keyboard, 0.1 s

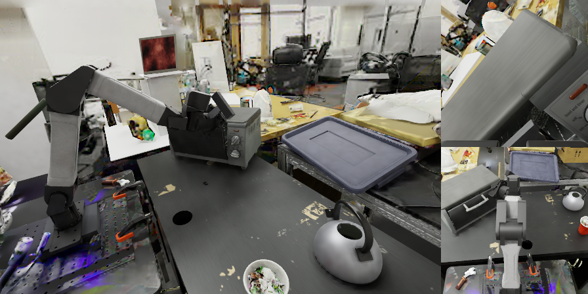R -63 279 778, 41 28 87, 49 73 -47, 0. Camera 475, -4 43 90, 100 10 0

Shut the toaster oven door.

> d2 w5
